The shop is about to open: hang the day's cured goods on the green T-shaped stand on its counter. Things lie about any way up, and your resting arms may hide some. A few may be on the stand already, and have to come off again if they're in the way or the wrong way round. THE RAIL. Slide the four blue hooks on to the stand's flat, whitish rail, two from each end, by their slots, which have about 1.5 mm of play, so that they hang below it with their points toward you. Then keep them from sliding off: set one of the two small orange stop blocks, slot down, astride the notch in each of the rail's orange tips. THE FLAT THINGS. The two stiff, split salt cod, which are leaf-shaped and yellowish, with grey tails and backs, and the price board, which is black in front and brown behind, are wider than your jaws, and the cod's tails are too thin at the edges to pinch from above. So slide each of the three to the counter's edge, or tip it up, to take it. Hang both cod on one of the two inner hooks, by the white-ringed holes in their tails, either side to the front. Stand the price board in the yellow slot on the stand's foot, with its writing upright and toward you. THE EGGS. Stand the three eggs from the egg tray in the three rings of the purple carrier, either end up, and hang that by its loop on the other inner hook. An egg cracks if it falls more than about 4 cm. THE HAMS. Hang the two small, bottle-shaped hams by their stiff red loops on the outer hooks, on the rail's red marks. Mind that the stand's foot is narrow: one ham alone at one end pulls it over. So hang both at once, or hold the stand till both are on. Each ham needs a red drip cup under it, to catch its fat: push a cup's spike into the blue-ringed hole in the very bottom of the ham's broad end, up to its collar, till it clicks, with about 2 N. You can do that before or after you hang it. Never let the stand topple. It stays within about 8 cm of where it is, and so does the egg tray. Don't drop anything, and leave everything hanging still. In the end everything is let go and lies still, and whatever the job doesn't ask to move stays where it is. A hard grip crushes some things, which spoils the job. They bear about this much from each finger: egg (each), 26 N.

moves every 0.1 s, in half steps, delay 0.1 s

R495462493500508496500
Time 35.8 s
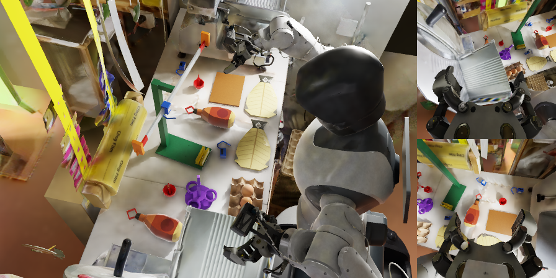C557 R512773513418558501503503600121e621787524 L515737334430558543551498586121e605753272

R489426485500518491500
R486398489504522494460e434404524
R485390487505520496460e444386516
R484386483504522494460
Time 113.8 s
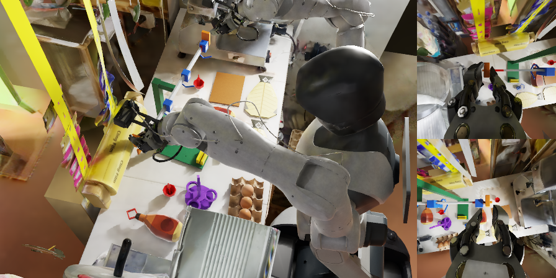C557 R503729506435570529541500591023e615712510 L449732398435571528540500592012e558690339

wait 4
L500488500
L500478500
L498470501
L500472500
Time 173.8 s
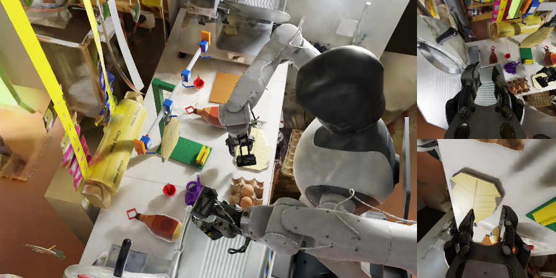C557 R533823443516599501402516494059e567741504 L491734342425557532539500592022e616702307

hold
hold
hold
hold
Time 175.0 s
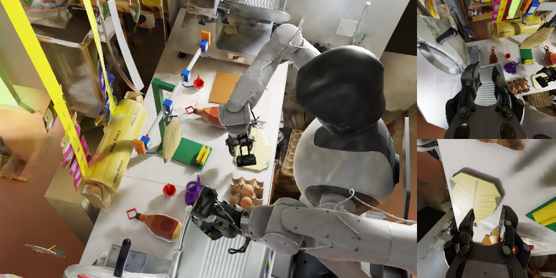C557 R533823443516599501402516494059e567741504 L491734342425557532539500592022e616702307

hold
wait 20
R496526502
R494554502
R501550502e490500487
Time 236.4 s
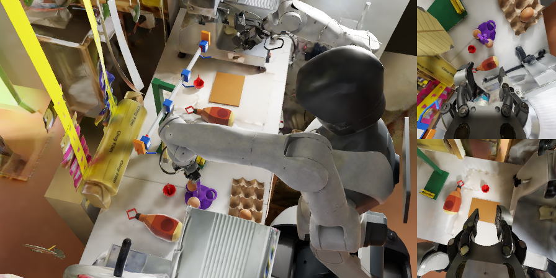C557 R526779538424564502502500600038e646767523 L485769390506599514563507423051e555693357

L521524524509500500500e514494496
L525528526509498500500e514492496
L528532529512496502500e517492495
L531536532512494502500e519490494
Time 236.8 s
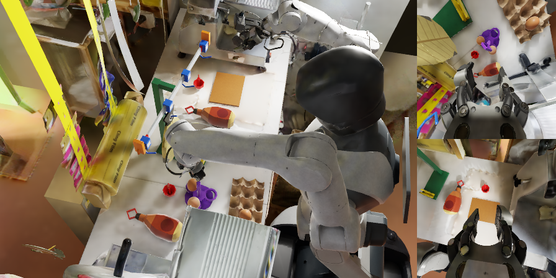C557 R526779538424564502502500600038e646767523 L489775396504598521564513424051e557692357

L534538529510490502500e519490494
L540540526510488502500e522490495
L544542520509484500500e524490494
L545546513504480498500e524492494
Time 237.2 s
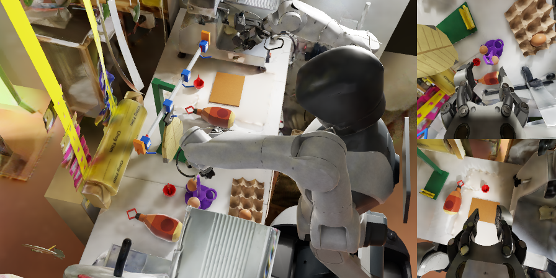C557 R526779538424564502502500600038e646767523 L496784402499596529571521433051e562690356

L547548503501476497500e524492494
L551550493499474498500e525490493
L557550480494472496500e526490491
L561550469491470493500e525492491
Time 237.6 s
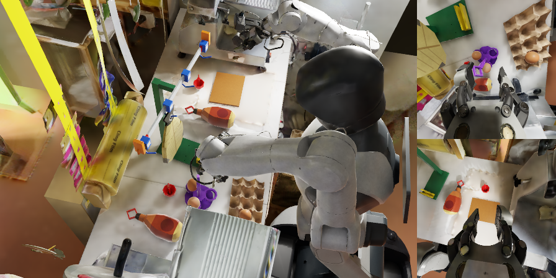C557 R526779538424564502502500600038e646767523 L504794402495596528582520446051e566689355

L562548462489470494500e525492491
L565546454484472494500e524494494
L567542449483474492500e521494493
L566536445482474493500e519494494
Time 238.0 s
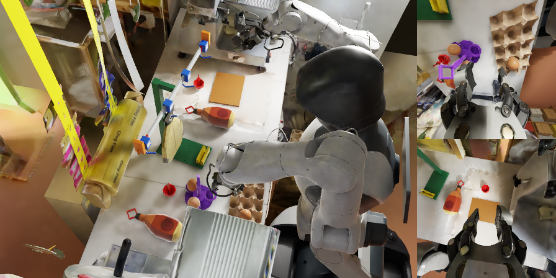C557 R526779538424564502502500600038e646767523 L516804393494598517593512465051e570687354

L561530445482478493500e517496495
L555524452485482491500e515496495
L547520458486484493500e512498497
L535514470489488496500e509498496
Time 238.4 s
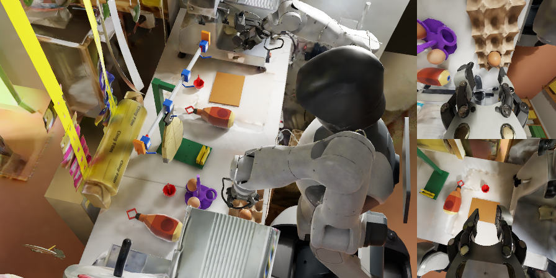C557 R526779538424564502502500600038e646767523 L528810382498600504598503480051e574687353

L522506481495494498500e506498498
L510502493e504500498
hold
hold
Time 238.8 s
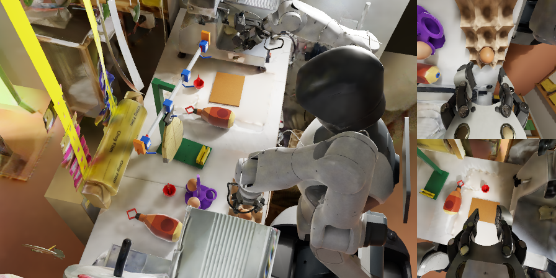C557 R526779538424564502502500600038e646767523 L532811379499600500599501484051e575687353

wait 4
L500512500
L500524500
L504530498
L504528498
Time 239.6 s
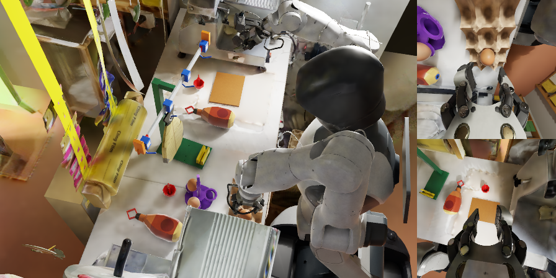C557 R526779538424564502502500600038e646767523 L531814379498600501599502484051e573687354

L504530498
L504532498
L506532498
L503526497
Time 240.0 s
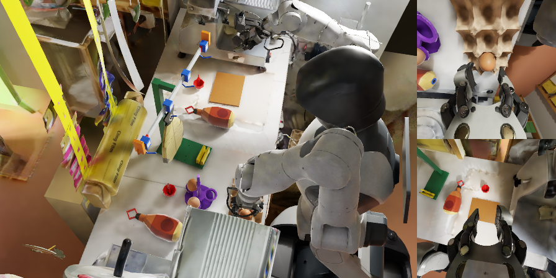C557 R526779538424564502502500600038e646767523 L532820379498600501599502484051e567689357

L503526497
L502528499e467512504
L504518498499500498495e475508498
L504506500501502497495
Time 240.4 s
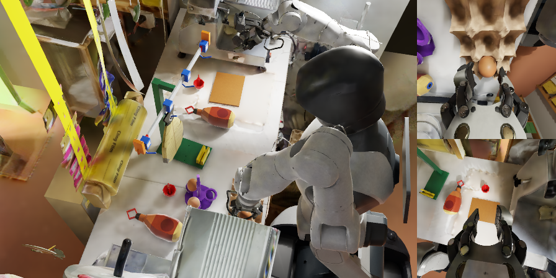C557 R526779538424564502502500600038e646767523 L532824379499600500599501484051e563690359

L500500500499502498490
L500502500499500498490
L498502501500500500490
L500500500500500500490
